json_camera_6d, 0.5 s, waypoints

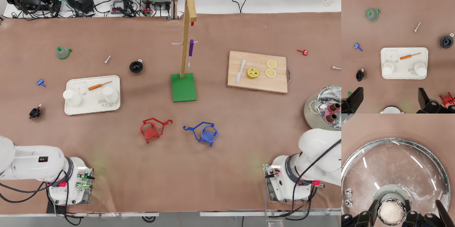R 1059 184 967, 1 37 93, -59 75 -29, 43. L -484 -372 752, -3 45 89, 100 -7 7, 84. Camera 1045, -1 -36 -93
{"right": {"position": [1.059, 0.184, 0.967], "rotation": [0.806, 0.547, -0.228, -0.592, 0.752, -0.289], "gripper": 0.043}, "left": {"position": [-0.484, -0.372, 0.752], "rotation": [-0.094, -0.892, 0.441, 0.995, -0.071, 0.068], "gripper": 0.084}}

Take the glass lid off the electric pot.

{"right": {"position": [1.057, 0.186, 0.970], "rotation": [0.806, 0.549, -0.222, -0.592, 0.754, -0.286], "gripper": 0.003}, "left": {"position": [-0.484, -0.372, 0.752], "rotation": [-0.094, -0.892, 0.441, 0.995, -0.071, 0.068], "gripper": 0.084}}
